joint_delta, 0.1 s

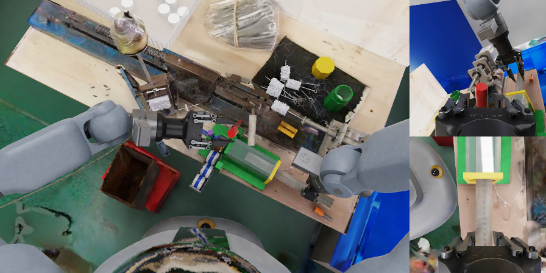R joints -123 -58 33 124 91 -16 13, 252 -279 76, 0 -1 -100, 89 -45 1, 30. L joints 25 -36 38 -105 -17 -19 28, 356 -57 226, 7 -96 -28, -86 8 -51, 43. Camera 116 -6 1044, 27 2 -96, 7 -100 0

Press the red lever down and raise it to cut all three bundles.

R521530438507449524483485 L501530494493488482507501
